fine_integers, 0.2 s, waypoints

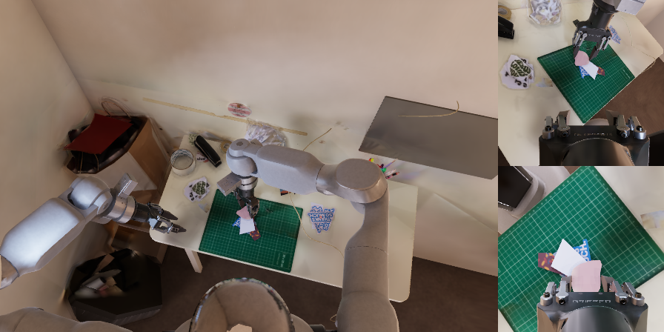R 458 -27 20, -17 -2 -99, 80 59 -15, 48. L 385 176 138, -1 -66 -75, -76 -48 44, 59. Camera -31 -2 1362, 44 -3 -90, -4 -100 1
45750,-2728,2030,-13586,-26690,1443,4782,38451,17628,13778,22288,-10278,3767,5921

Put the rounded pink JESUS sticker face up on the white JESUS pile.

45772,-2769,4620,-13739,-25681,-250,3371,38763,16125,13410,21618,-9141,3462,8921
